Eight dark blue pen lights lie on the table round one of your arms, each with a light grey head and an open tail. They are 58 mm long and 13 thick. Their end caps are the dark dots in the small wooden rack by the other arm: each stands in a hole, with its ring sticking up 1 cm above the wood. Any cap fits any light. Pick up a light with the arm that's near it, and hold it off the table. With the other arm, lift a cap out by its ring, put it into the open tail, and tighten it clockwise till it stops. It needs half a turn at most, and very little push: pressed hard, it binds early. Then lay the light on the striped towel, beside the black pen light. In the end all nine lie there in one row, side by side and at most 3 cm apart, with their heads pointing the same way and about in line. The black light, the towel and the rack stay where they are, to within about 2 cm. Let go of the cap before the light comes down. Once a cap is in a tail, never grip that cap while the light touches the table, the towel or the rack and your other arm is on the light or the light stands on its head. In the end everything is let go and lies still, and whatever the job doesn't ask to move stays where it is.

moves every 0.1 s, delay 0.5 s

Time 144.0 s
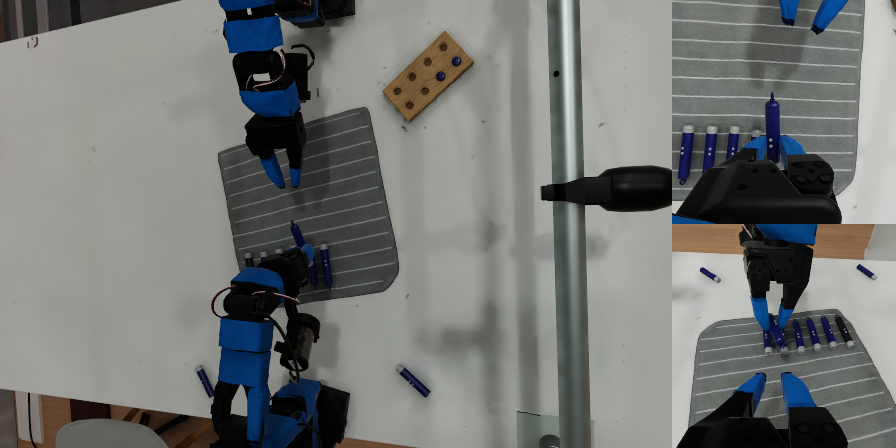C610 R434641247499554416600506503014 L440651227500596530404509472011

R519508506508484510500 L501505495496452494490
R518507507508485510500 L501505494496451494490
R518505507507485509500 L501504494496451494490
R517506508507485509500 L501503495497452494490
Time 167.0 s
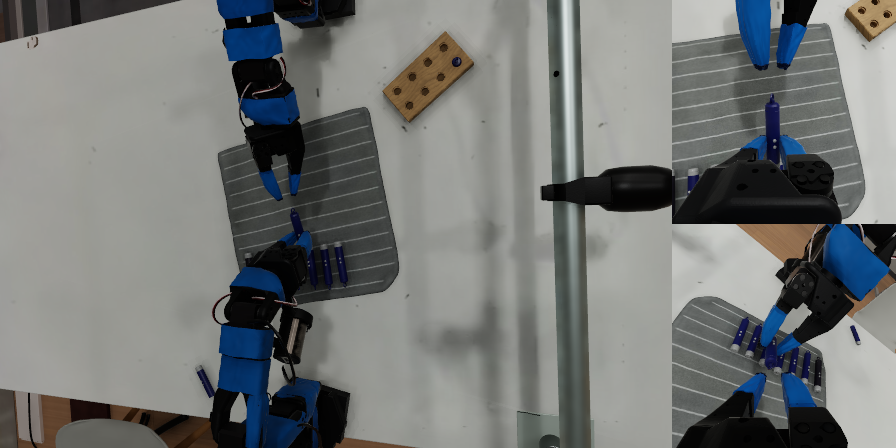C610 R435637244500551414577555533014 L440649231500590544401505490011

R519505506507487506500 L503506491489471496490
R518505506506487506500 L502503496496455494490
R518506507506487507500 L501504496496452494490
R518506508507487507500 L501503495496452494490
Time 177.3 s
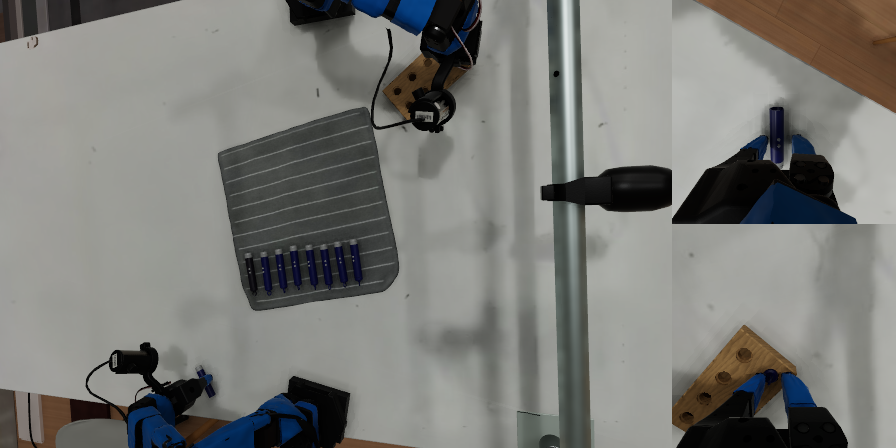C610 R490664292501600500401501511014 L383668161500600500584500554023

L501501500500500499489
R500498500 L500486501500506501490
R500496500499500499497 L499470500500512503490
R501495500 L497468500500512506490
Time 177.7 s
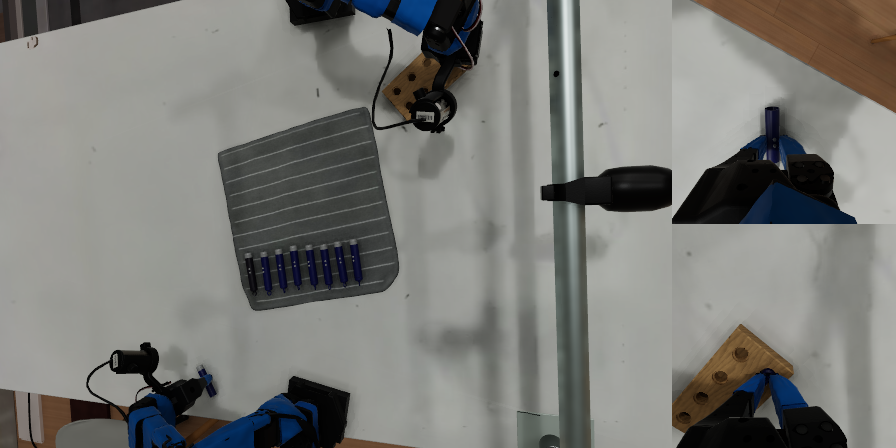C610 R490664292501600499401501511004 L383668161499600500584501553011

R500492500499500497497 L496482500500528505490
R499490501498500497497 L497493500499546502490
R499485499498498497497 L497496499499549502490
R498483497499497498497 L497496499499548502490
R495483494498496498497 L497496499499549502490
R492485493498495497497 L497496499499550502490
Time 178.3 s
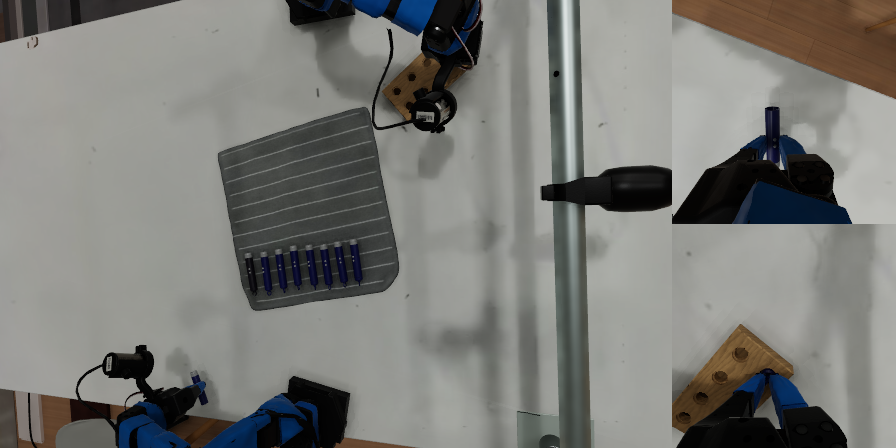C610 R490664292501600499401501511004 L384661161498600500591502542011

R492486485495498494497 L498496499499549501490
R493489480493501492497 L498496499499549501490
R490491479493502492497 L496497513499535504490
R489491480492501493497 L494498526500521506490
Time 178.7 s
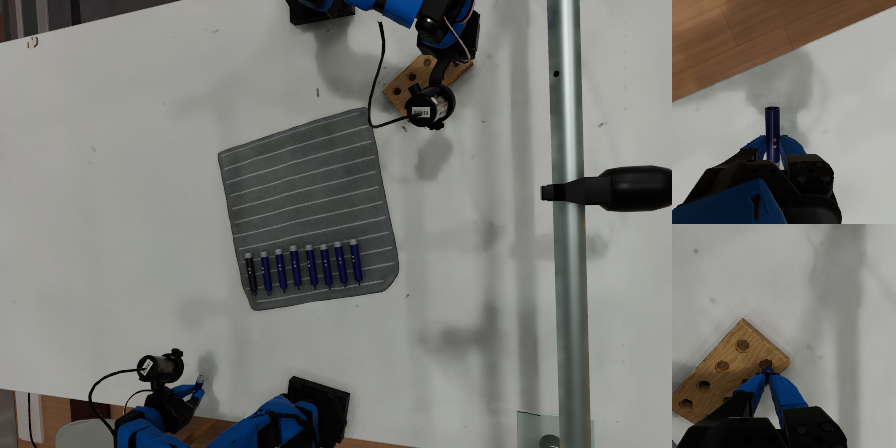C610 R490659291506600497400507506004 L384660161497600500592503460011

R488492481492501494497 L497497531500519505490
R487492482492501495497 L499497528500518504490
R486492482492501495497 L500496528500518505490
R486492482491502495497 L501495529501518505490
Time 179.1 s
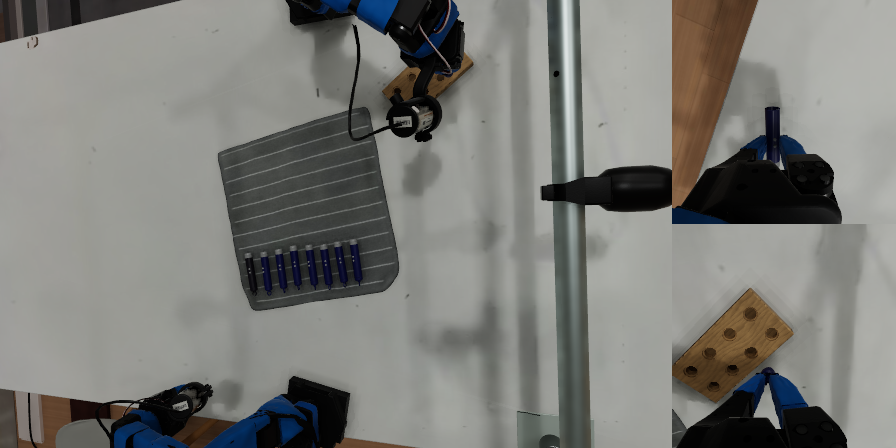C610 R488655285515598491401515501004 L384660162497600500543501410011

R485492483491502496497 L504495529501517505490
R485492484491501497497 L504495529501517505490
R485492485490501497497 L506495528501518505490
R484493485490502497497 L507495528502518505490
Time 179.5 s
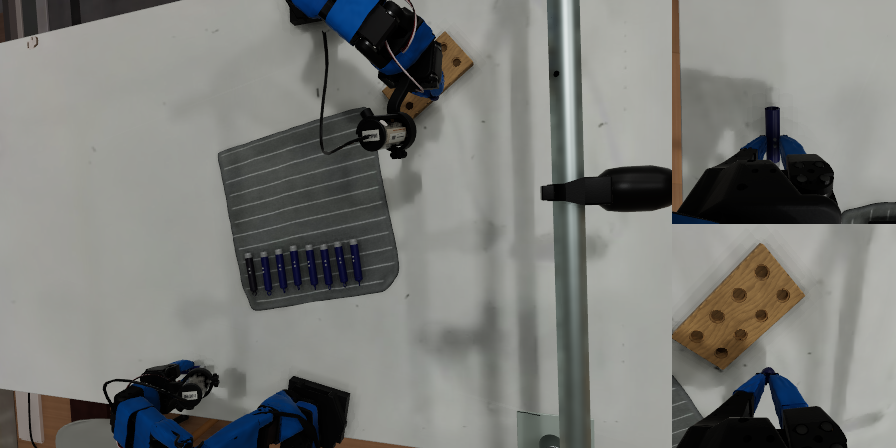C610 R484652278523595480403523498004 L383660173493600501517502401011

R483493486491502498497 L509495528502518505490
R483492487491502499497 L511495528502518505490
R484492487490502499497 L513495528502517505490
R483493488490502500497 L514494527503517504490
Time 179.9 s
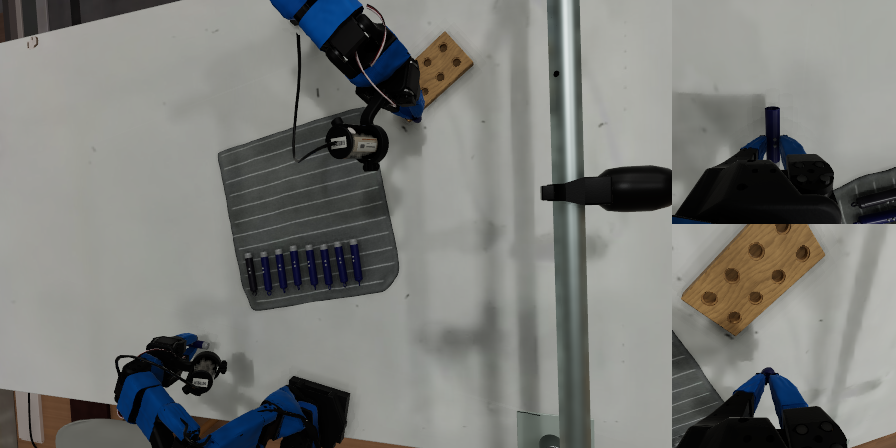C610 R479650271528591468404528495004 L385659185490599504491503400011

R483493489491502500497 L516494525503518504490
R482492489490503500497 L517494525503518505490
R482493490490503501497 L518495524503518504490
R482493491491503502497 L520495523503518504490
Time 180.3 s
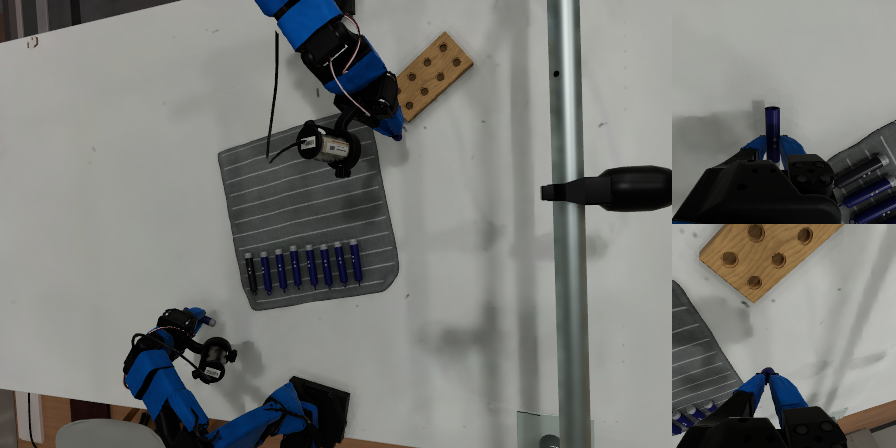C610 R473647265529585456405529492004 L390659197487599508466503406011

R482493491491503502497 L521494523504517504490
R482493491490503502497 L522494522504517504490
R482493492491503503497 L524495520504518503490
R482493493491503504497 L525495519504518503490
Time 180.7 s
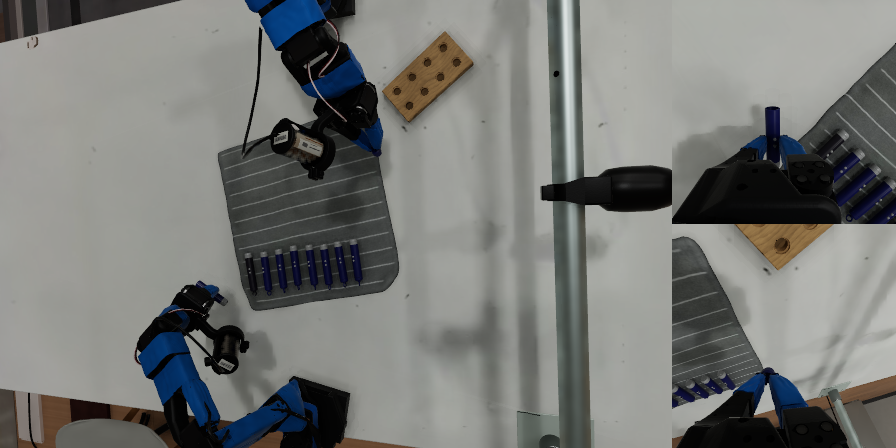C610 R467645260528578444404527490004 L397658207487598513443503418011

R482493494491503504497 L526495518504518503490
R482494495492504504497 L527494517505517503490
R482494495492504504497 L529494515505518503490
R482493495491504505497 L529494513504518502490
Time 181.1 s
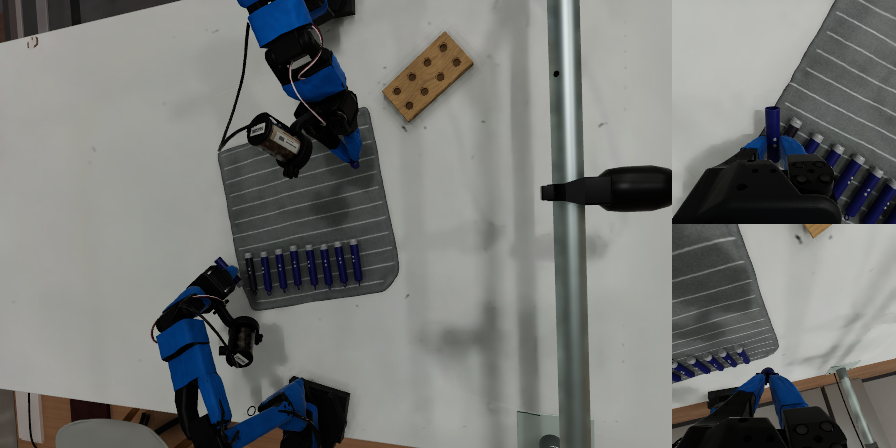C610 R460643257524571434403522489004 L406658216487597519424503435011

R481493496492504505497 L530494512505517502490
R481494497492504505497 L531494511505518502490
R482494497492504505497 L531494509505518502490
R483494497493504505497 L529494507505516502490
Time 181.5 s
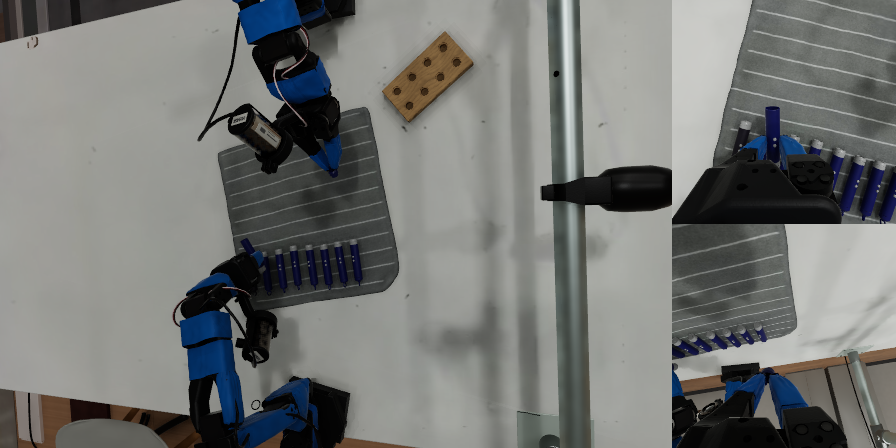C610 R454641254518564425402516490004 L418657223490596525410502457011

R488495498495503503497 L519494505504510501490
R491499495497502502497 L511489508508506501490
R492501492497502503497 L509485512511505501490
R492502492498502502497 L509485512510505500490
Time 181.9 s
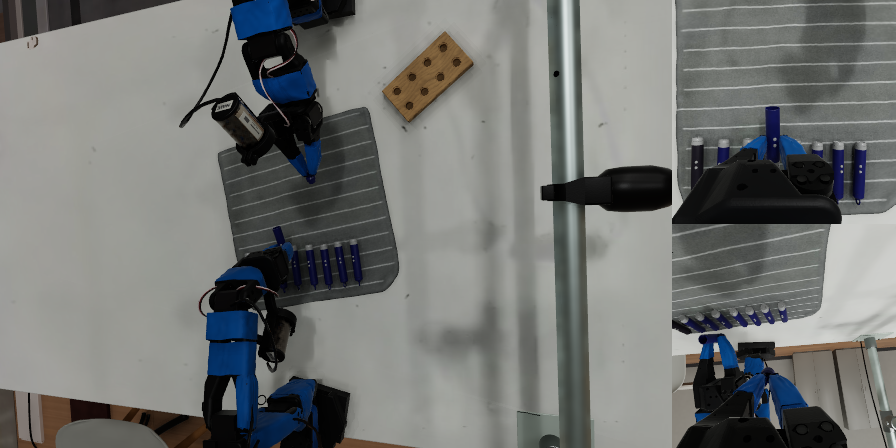C610 R447639252511556418401508492004 L431657227495595530402501481011

R493504494499502502497 L507486510508504500490
R495500496 L505488508507503500490
R497500496 L503488507507502500490
R497500496 L502488508507501500490
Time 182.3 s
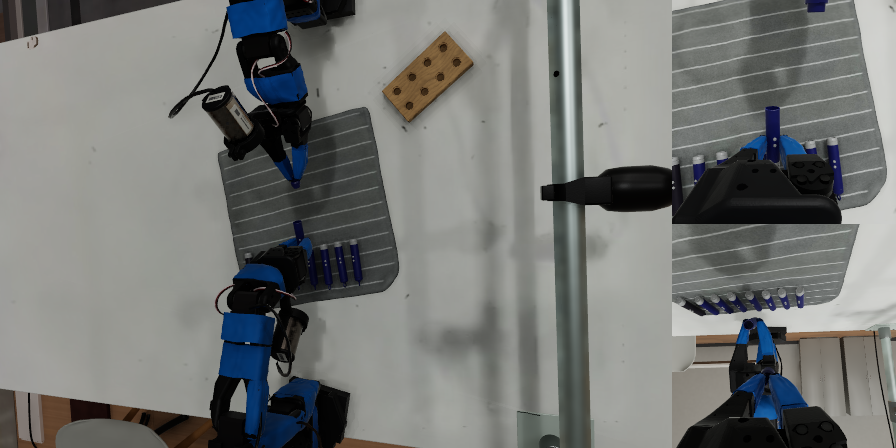C610 R443638250506550414400503494004 L438655229499593536400501494011

R497501496 L502487508508501500490
R497500495 L502486508508501500490
R498501495 L502486508508501500490
R498500496 L502488507507501500490
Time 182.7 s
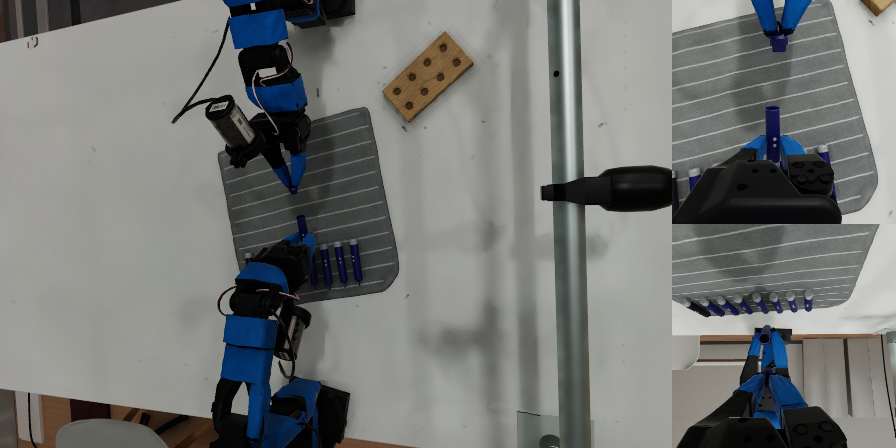C610 R442639248504550413400501495004 L440653231500591541400500498011

R498500499 L502491505505501500490
R498498499 L502492504504501500490
R498498499 L502492504504501500490
R498498499 L502493504504501500490
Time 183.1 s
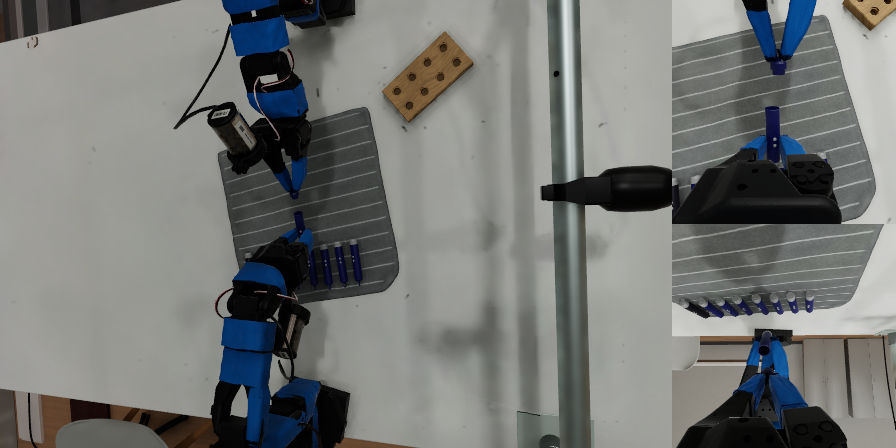C610 R442640246504550413400501496004 L440651233499589546400500498011

R497498499 L502493503503501500490
R498498500 L501495502
L500497501
hold
hold
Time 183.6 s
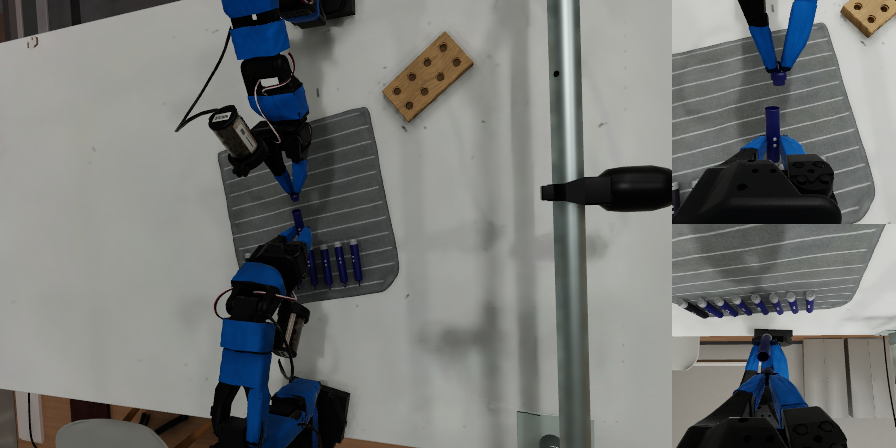C610 R442641246504550413400501496004 L440649234499587549400500498011

hold
hold
R499503498
R499504496
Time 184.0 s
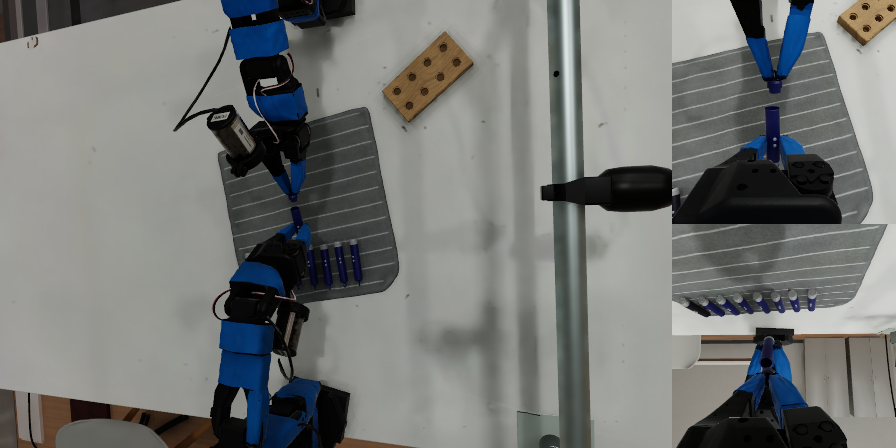C610 R441640245504549413400500496004 L440648235500586551400500499011

R499504495
R500503495
R500503496
R500502496
R500502496
R500503496
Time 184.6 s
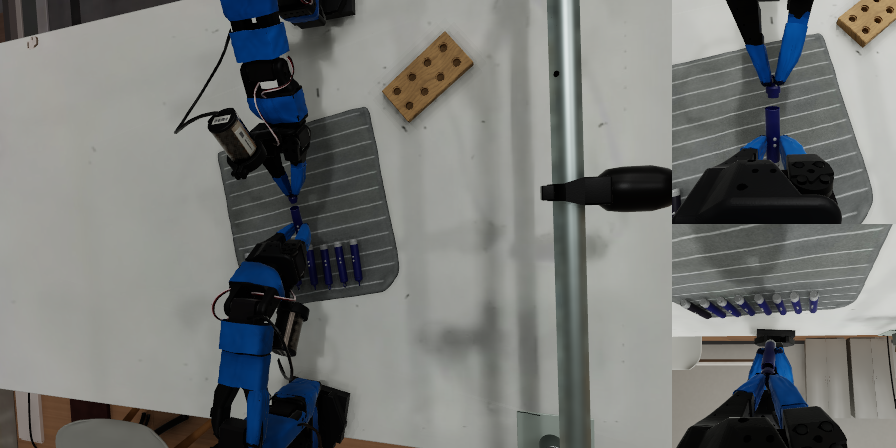C610 R441641245503550413400500497004 L440648235500586552400500499011

R500503496
R500504496
R500502497
R500502499
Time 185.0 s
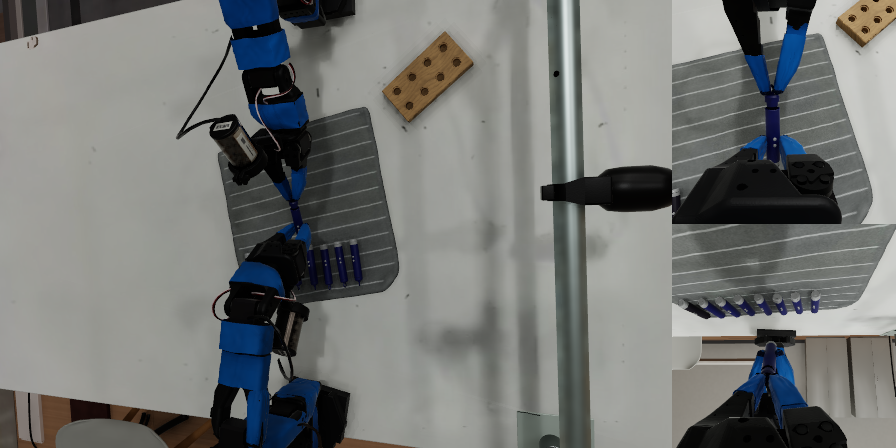C610 R441642243503549413400500497004 L440648235500586552400500499011

R500500498500504492497
R500499498500509485497
R500499498500510483497
R500498497500510483497
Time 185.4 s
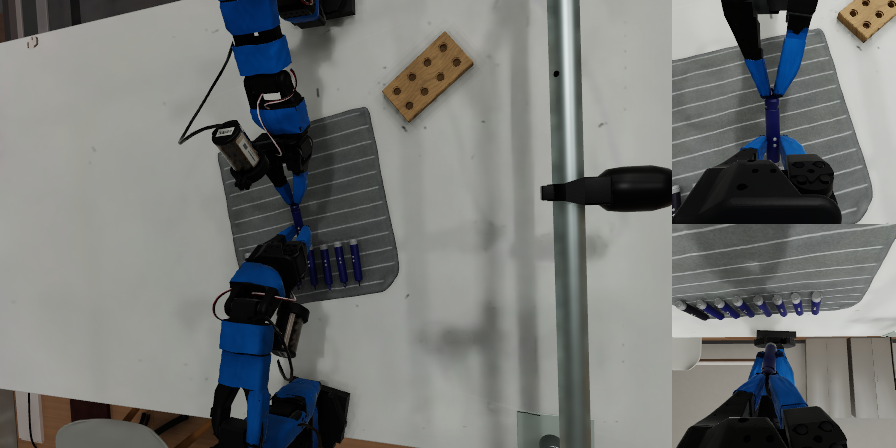C610 R441643242503549413400500497004 L440648234500587550400500499011

R500499498500510483497
R499498498500510483497
R499498498500510483497
R499498498500510483497
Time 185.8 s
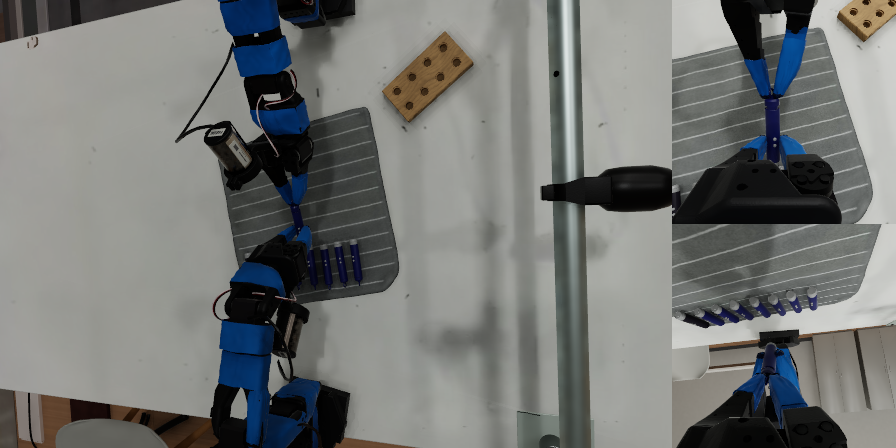C610 R441643242503549413401513504004 L440648234500587550400500499011

R499498497499510483497
R499497497499510483497
R498498498500510483497
R499498498500510483497
